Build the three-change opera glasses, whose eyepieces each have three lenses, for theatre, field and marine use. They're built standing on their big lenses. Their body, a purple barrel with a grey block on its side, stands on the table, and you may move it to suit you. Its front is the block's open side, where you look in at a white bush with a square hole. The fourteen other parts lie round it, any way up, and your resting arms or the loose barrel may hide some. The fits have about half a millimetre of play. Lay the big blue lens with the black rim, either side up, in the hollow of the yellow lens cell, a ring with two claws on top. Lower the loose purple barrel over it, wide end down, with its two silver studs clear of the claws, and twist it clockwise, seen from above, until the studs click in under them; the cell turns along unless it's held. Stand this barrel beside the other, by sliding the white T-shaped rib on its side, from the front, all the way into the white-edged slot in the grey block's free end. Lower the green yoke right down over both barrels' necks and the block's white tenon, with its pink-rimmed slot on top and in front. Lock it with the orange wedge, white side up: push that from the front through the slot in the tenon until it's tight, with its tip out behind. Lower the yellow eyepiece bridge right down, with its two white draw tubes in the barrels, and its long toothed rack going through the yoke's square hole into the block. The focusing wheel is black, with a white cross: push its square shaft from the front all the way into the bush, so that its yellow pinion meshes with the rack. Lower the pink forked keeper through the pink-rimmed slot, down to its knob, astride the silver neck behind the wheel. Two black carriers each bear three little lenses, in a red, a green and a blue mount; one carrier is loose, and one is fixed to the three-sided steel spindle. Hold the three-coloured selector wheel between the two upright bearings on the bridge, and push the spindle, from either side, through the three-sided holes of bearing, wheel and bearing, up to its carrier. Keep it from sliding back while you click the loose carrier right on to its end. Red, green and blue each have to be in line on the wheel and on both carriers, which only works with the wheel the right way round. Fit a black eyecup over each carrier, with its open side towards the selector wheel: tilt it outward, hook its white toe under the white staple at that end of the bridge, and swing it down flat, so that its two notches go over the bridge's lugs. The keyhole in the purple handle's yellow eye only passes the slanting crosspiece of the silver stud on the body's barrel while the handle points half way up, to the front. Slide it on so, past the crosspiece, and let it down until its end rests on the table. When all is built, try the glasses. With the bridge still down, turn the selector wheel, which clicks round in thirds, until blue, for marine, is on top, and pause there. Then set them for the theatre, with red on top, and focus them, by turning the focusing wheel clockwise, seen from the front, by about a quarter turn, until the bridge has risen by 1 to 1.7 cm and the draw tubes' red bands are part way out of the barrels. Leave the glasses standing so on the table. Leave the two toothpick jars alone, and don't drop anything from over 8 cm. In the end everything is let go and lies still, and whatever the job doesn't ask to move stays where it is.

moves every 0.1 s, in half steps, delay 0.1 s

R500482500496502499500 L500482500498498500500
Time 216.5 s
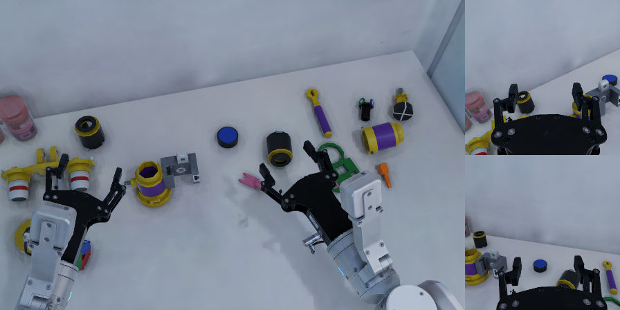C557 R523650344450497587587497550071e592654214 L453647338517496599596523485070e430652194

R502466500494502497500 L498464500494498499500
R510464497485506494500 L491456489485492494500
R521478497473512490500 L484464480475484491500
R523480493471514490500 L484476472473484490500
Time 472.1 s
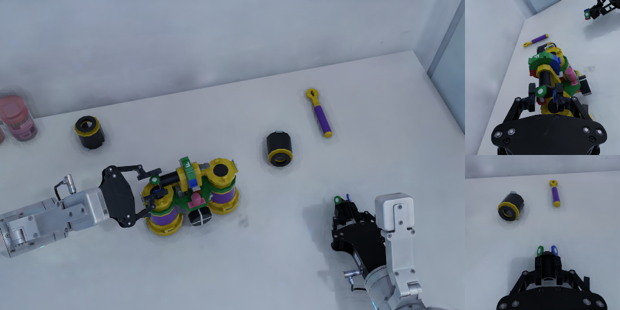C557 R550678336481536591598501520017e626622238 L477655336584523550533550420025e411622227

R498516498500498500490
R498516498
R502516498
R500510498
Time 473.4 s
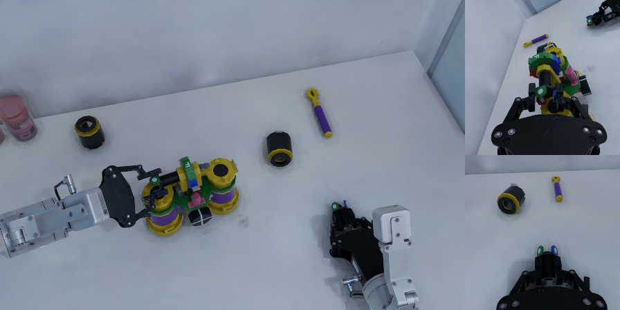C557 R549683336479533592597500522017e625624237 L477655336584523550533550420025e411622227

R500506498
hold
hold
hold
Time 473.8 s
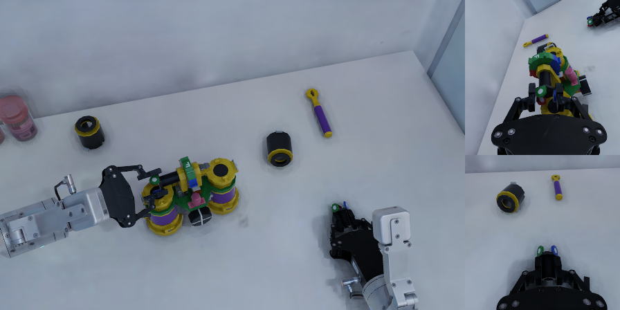C557 R550683336479533592597500522017e624624237 L477655336584523550533550420025e411622227

R500500500500500500514
R500500500500500500505
hold
hold
hold
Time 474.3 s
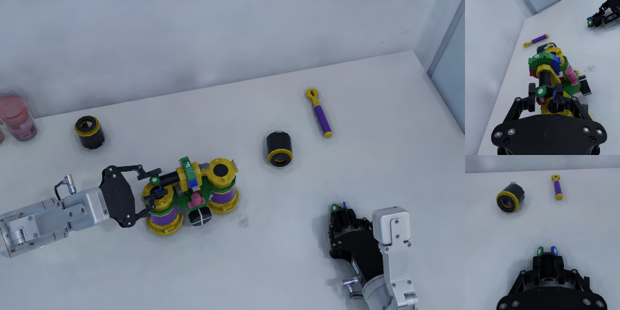C557 R550683336479533592597500522022e625624237 L477655336584523550533550420025e411622227

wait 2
R504494482
R509488465
R511488459490500497500
R513488463480500495500
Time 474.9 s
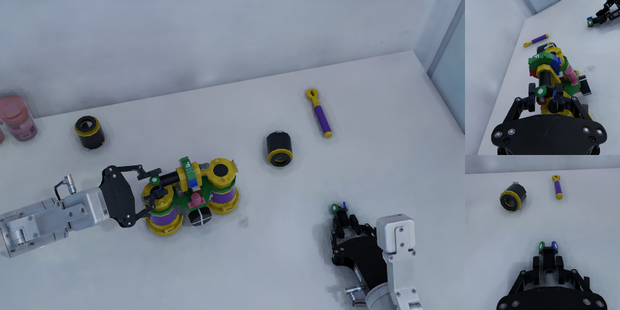C557 R550682329479538590597501523022e627620236 L477655336584523550533550420025e411622227

R508480483475500493500
R504478501471500492500
R500470512471500492500
R502470514471500492500
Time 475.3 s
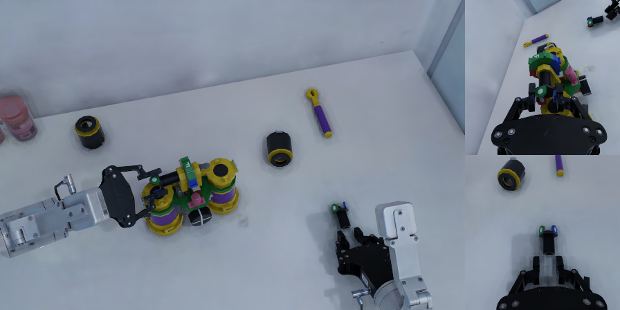C557 R551682327481558579597500523022e629616237 L477655336584523550533550420025e411622227

R500470518471500492505
R499470520473502492505
R495472522472502494506
R495474520471500494500
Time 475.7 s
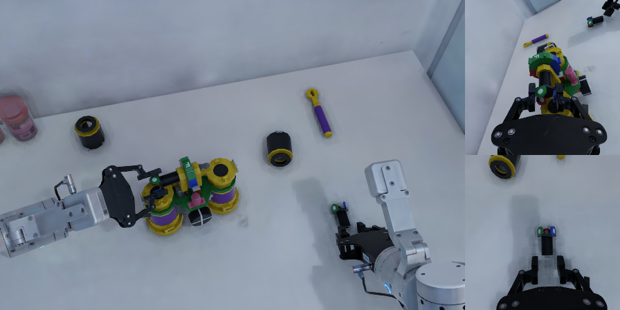C557 R551679327485577562597501522027e627614243 L477655336584523550533550420025e411622227

R497474522471500492505
R497474524473502492500
R495476524472502494500
R495478522471500494500
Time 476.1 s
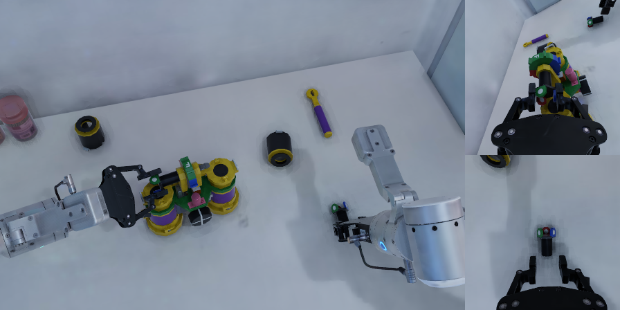C557 R551677329490590542598500522031e620615253 L477655336584523550533550420025e411622227

R495480524471500494500
R495482524471502492500
R495486520484502496500e474460545
R496494518490500497500e484458532
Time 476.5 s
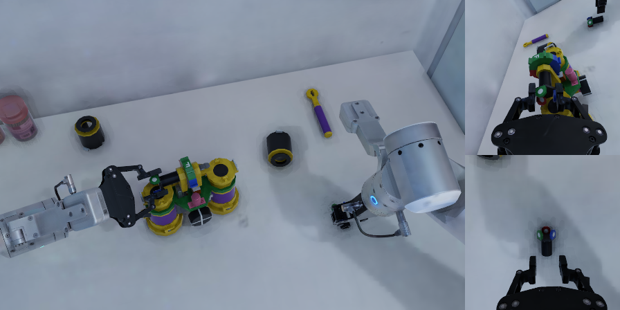C557 R549675332494597522598501522031e611612263 L477655336584523550533550420025e411622227

R507502511485500494500
R502504512487500494500
R499500508
Re501484506
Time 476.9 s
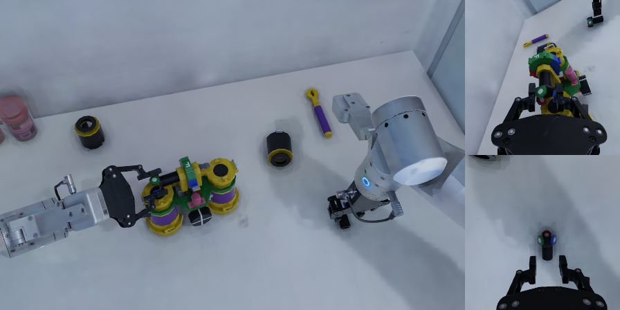C557 R550676333497599514598500522031e608608267 L477655336584523550533550420025e411622227

Re506484503
R506496503
R504498503
hold
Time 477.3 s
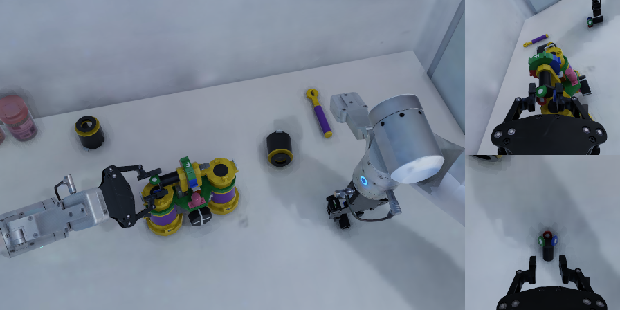C557 R550676333497599515598500522031e608606268 L477655336584523550533550420025e411622227

hold
hold
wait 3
R500514502
R499526504500498500500
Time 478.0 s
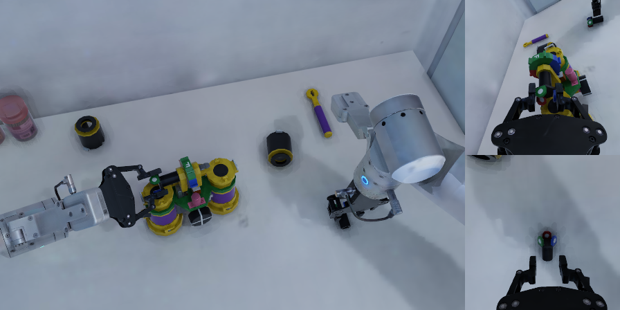C557 R551677334497599515598500522031e608606268 L477655336584523550533550420025e411622227

R498528500
R496524499e497482508
R496520499e498472512
R505508505
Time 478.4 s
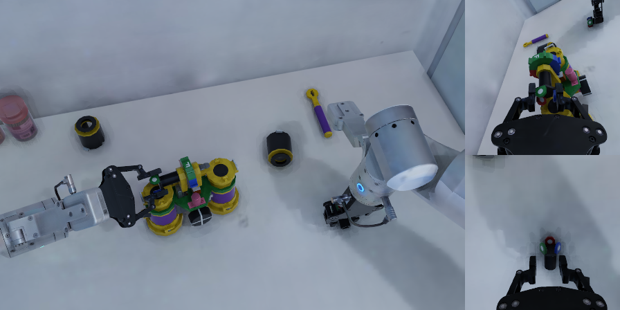C557 R550682333496599514597501523031e607606268 L477655336584523550533550420025e411622227

R503506506
R499512504
R498512500e495488507
R494512497e495484507
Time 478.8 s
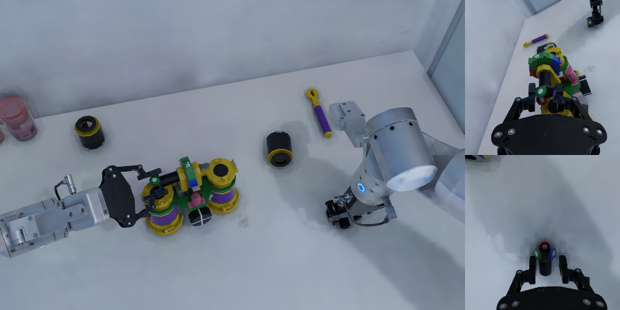C557 R550684334496599514597500523031e607604269 L477655336584523550533550420025e411622227

R499506504
R499502504500500500469
R498502500498500500469
R496500499500498500481
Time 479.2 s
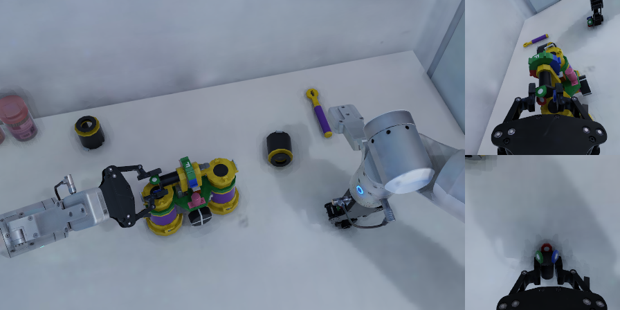C557 R551685334497599514598500522017e607603269 L477655336584523550533550420025e411622227

R496500499500498500484
R496500497500498500484
R496500497500500500484
hold
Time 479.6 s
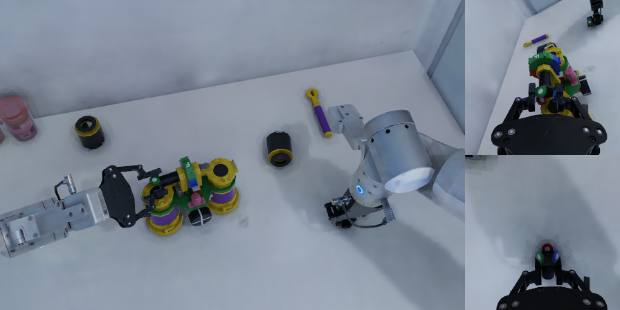C557 R550685334497599514597500523017e607603270 L477655336584523550533550420025e411622227

hold
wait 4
R500478500501502504490
R500456500503504506490
R503436506508514515490
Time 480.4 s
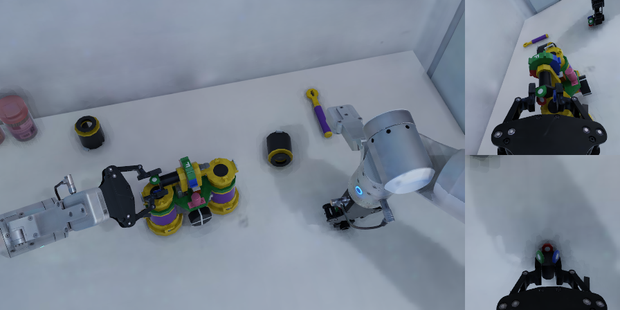C557 R550681333495599514598502522017e610601268 L477655336584523550533550420025e411622227

R501426508513522526490
R505424507514524528490
R503426504512522528490
R502428502512522528490
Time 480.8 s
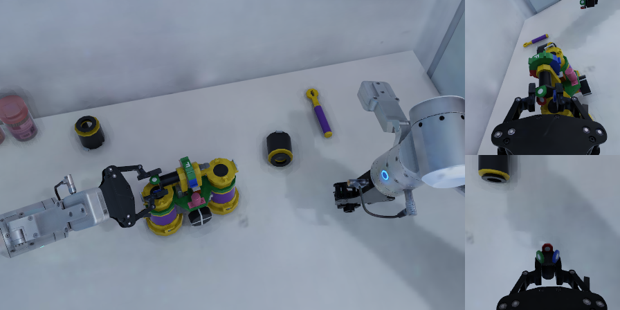C557 R548664335477594527597522505017e619599261 L477655336584523550533550420025e411622227

R501426504512524528490
R491430505511524528490
R483436506509526527490
R463454505506524529490
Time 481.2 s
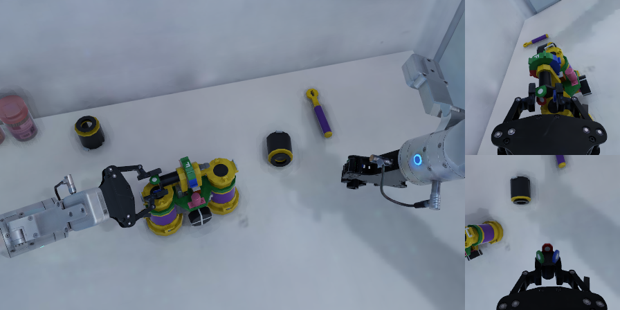C557 R547650337467586539592539492017e623602255 L477655336584523550533550420025e411622227

R447464507506524529490
R438474514507524527490
R433480517507524527490
R429492517507524527490e462558509
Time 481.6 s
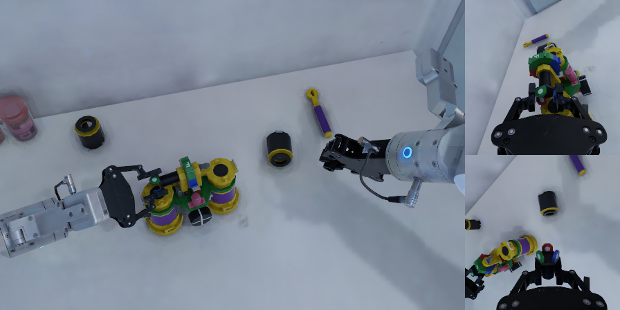C557 R534643341459575552577559476017e619612255 L477655336584523550533550420025e411622227

R427496517507524527490e453570508
R424506512502524529490
R425506514505524527490
R425508516505526525490
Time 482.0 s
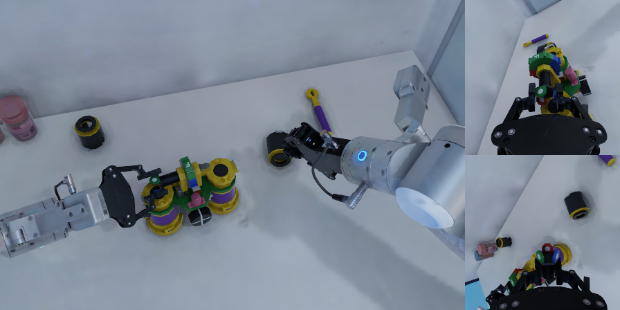C557 R520643346457564564558574466016e609623256 L477655336584523550533550420025e411622227

R424514512501526524490e429562505
R432530511501526524490e428564495
R444542509501526524490
R467536502498516514490
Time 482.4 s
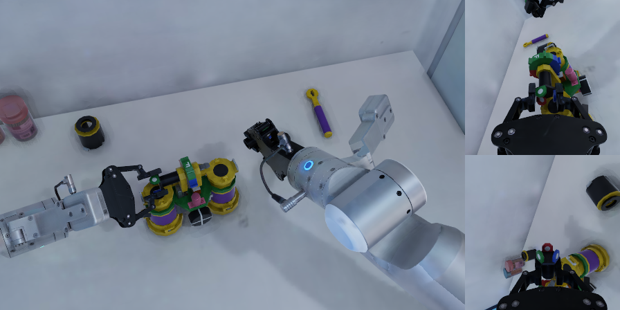C557 R509647349460556573539582459016e600632256 L477655336584523550533550420025e411622227

R476532495498512512490
R482528498502516512490
R481536491499514510490
R483530494499510508490
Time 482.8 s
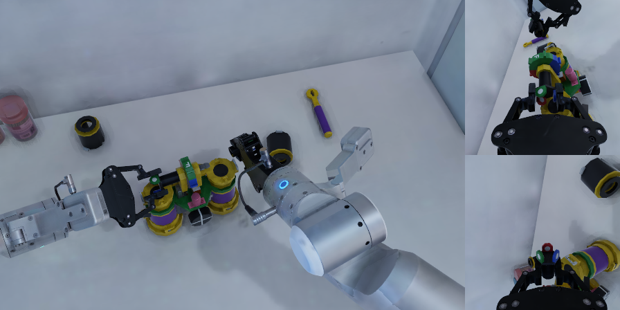C557 R504653348464552577527585455017e594638254 L477655336584523550533550420025e411622227

R492516497499506506490
R491510495499504504490
R488502496501506504490
R486502496
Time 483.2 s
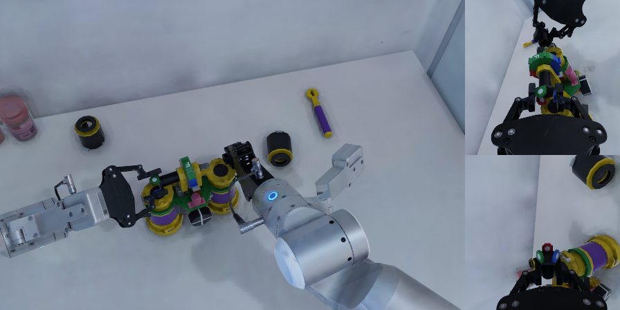C557 R502654348465551578523586454017e591640252 L477655336584523550533550420025e411622227

R486504496500504502490
R488502496501506504490
R485502494
R492504497
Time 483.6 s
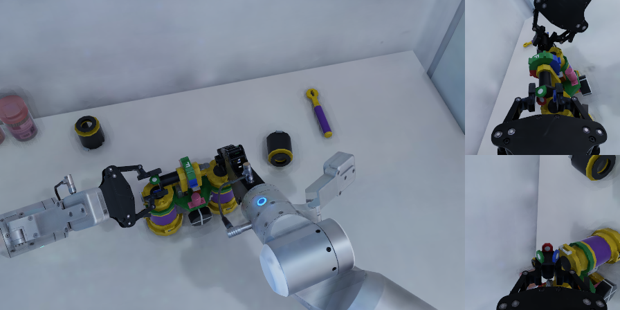C557 R500655346466550580520587454017e588641252 L477655336584523550533550420025e411622227

hold
hold
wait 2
R496500499
R492500497
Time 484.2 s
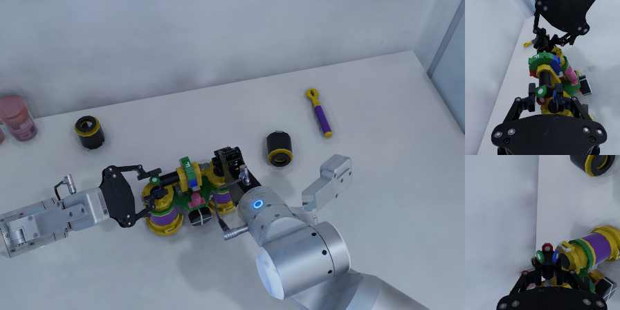C557 R499655346466550580520587454017e588641252 L477655336584523550533550420025e411622227

R491500495
R492500497
R494498497
R494498497
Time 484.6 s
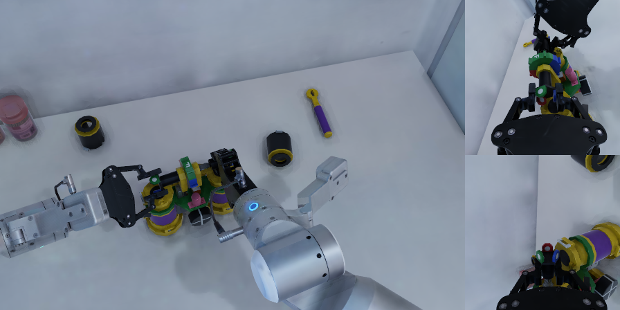C557 R498655346466550580520587454017e587642252 L477655336584523550533550420025e411622227

R490498497
R487500494
R490500497
R492500497
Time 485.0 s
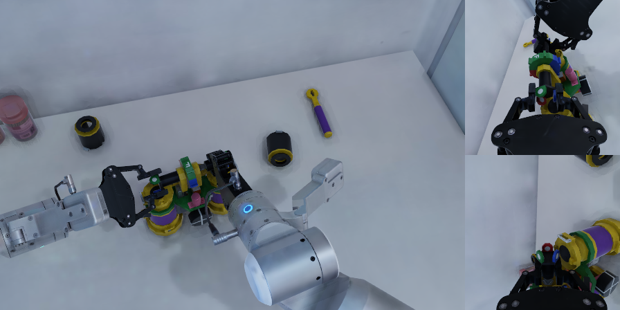C557 R496655345466550580519587454017e585642252 L477655336584523550533550420025e411622227

R494498497
R494500497
R494498499
R492498497
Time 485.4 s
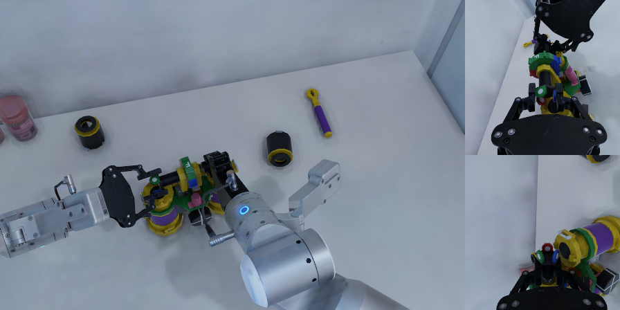C557 R495655344466550580519587454017e585642252 L477655336584523550533550420025e411622227

R488498496
R489500494
R490500497
R494500497
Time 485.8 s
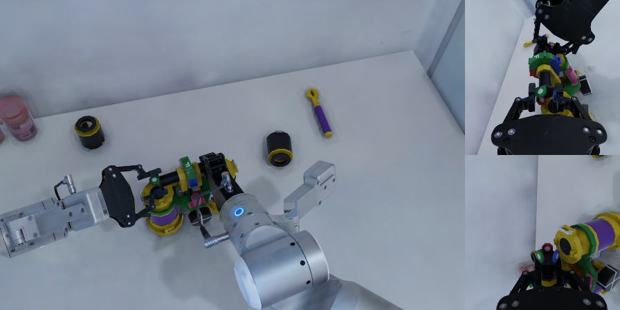C557 R494655344466550580519587454017e584642253 L477655336584523550533550420025e411622227

R492498497
R492498497
R494498497
R494500497
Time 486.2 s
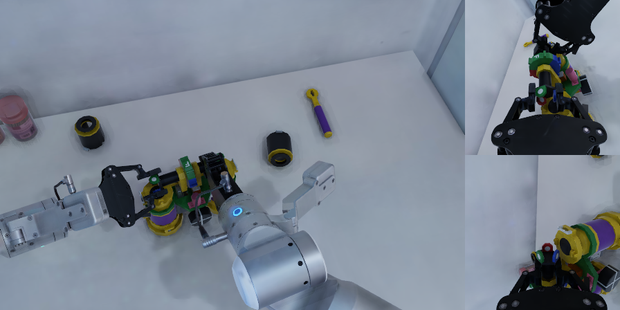C557 R493655344467550580519587454017e583642253 L477655336584523550534550420025e411622227

R494500497
R494500497
R494500497
R494500497
R496500497
R497500496498498502516 L502500500500500500514
R495500495498498502516 L502500500500500500511
R496498497500498500513 L500500500500500500508
L496502501
R504500503 L496502501
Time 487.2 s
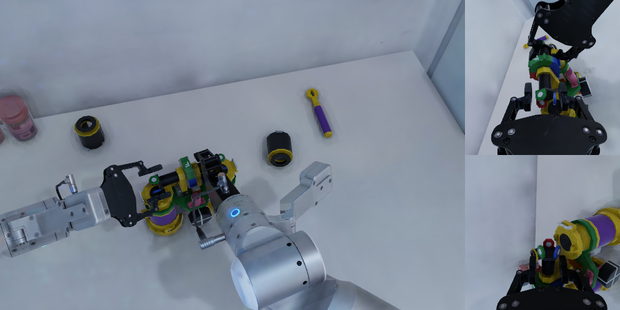C557 R492655343465550579520586454031e584642253 L477654336584523549533550420034e411621226

R504500503
hold
R513492492500502500500 L487488488
R521484479502504498500 L477476477
R529474463 L467468475498490498500
R533470450 L464470479495482495500
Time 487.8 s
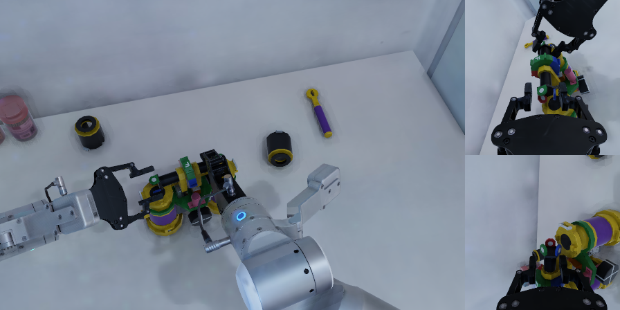C557 R497651338467550580519587454031e587641252 L472650333581523554538549421034e407620222

R524480469 L478482485494490497500
R536500499500498500510 L481496504495486495505
R558514518498500500510 L475502521491476493505
R558512520500502500506 L478504515491482495500
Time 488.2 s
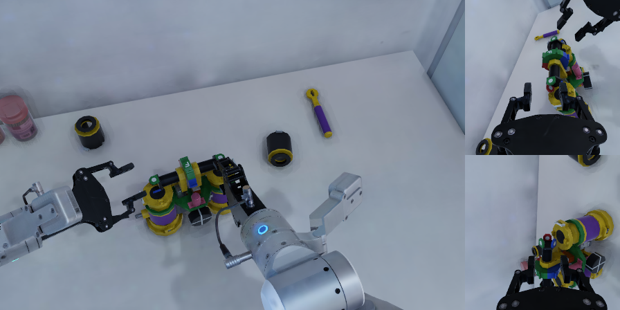C557 R505650338466550580520587454039e594641249 L467649334575524562549543424038e403619217

R541528513500502500510 L477506521493480493506
R533544510500500500509 L469510534491470491506
R527550508498500500506 L471516535487468490509
R524544505e506514472 L475516535487470490506
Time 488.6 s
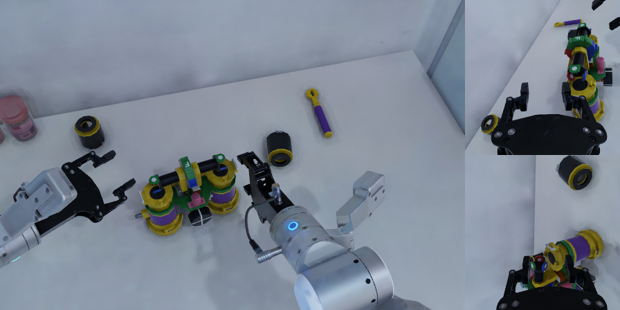C557 R510656340466549580519587455048e599642245 L460651341563525574565535433046e403620215

R512524502e498512482 L477516537487470490509
R504512499 L477516537487470490506
L477514537489470491509
L477514537489470491506
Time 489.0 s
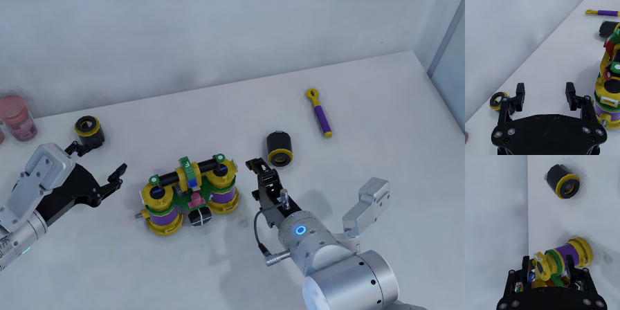C557 R512659340466550580519587454048e599643242 L454655349546528584581525447056e405622217

L477516537487470490500
L475518539487468490500
L475516539489468491500
L477518539489470491500
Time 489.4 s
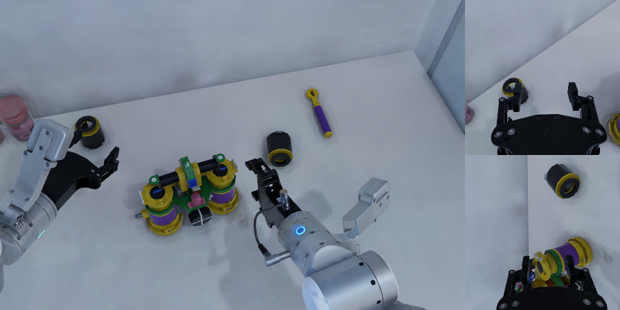C557 R512659340466550580519587454048e599643242 L448658357527534590593516466059e410625221

L477518539487470490500
L475518539487468490500
L477516539489468491500e550520537
L479520538489470491500e554516537
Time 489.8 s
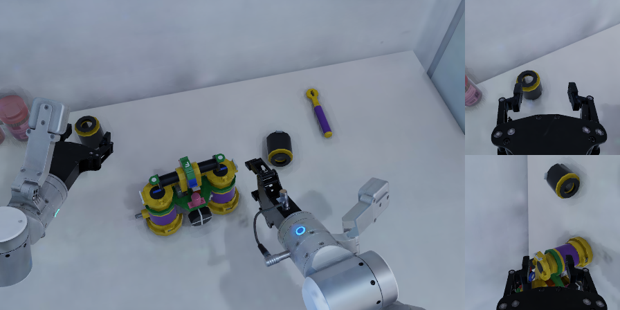C557 R512659340466550580519587454048e599643242 L442662365508541591599508488059e417628227

L491514523493482493500
L493514519495484495500
L487516522493480495500
L493516519493484493500
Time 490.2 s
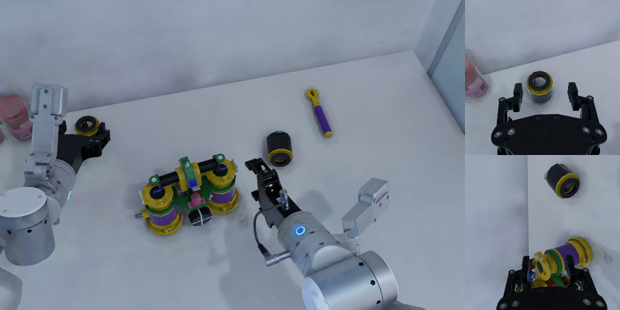C557 R512659340466550580519587454048e599643242 L439667370496547588600503503059e425629233

L494508515497488496500
L494510511496490497500
L499512510496492497500
L499512510496492497500
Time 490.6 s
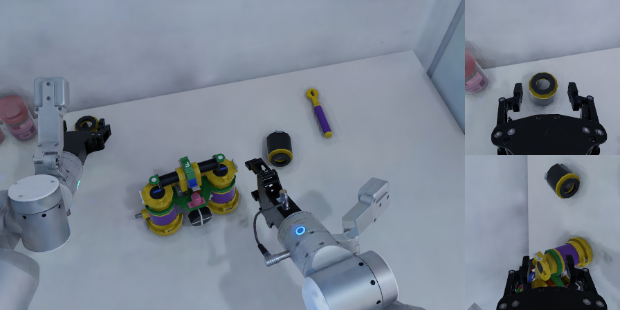C557 R512659340466550580519587454048e599643242 L438668372491549587600501509059e429629236

L497512510496492497500
L499510510499494496500
L497508506498494498500
L498504502
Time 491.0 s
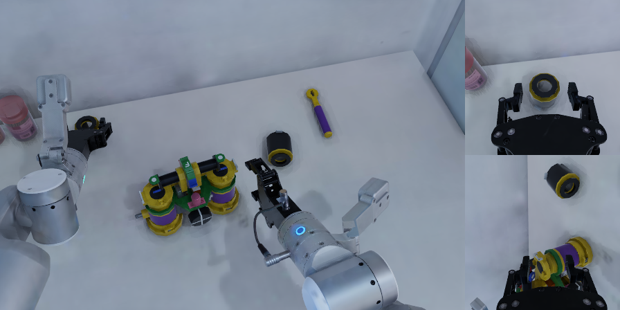C557 R512659340466550580519587454048e599643242 L437671374488551585599500514059e432629239

hold
hold
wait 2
L499514508
L500526514
